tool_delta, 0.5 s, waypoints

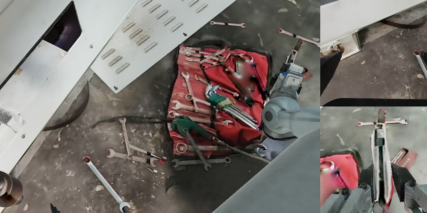R 408 1111 651, 31 58 75, 92 0 -38, 23. L -304 954 175, -40 57 72, 87 -2 49, 101. Camera 1202, 0 90 43, 100 0 0

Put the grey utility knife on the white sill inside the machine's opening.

R521386375555508460477
